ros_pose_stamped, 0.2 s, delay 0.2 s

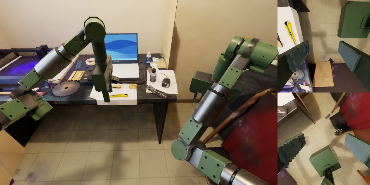R 545 -290 156, 23 -14 -96, -51 -86 0, 86. L 584 134 174, -1 0 -100, -100 -1 1, 62. Base. Head 0 40. Camera 137 -1 558, 77 0 -64, -1 -100 0
right_pose: {position: {x: 0.5452, y: -0.2905, z: 0.1559}, orientation: {x: 0.956, y: -0.260, z: 0.132, w: 0.036}}
right_gripper: {position: 0.0860}
left_pose: {position: {x: 0.5842, y: 0.1336, z: 0.1736}, orientation: {x: 0.709, y: -0.705, z: -0.002, w: 0.003}}
left_gripper: {position: 0.0622}
base: {forward: 0.0000, left: 0.0000, turn_left: 0.000}
head: {pan: 0.000, tilt: 0.697}

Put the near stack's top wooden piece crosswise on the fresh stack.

right_pose: {position: {x: 0.5452, y: -0.2906, z: 0.1557}, orientation: {x: 0.956, y: -0.261, z: 0.132, w: 0.036}}
left_pose: {position: {x: 0.5843, y: 0.1338, z: 0.1734}, orientation: {x: 0.710, y: -0.705, z: -0.002, w: 0.003}}
left_gripper: {position: 0.0609}
base: {forward: 0.0194, left: 0.0033, turn_left: 0.002}
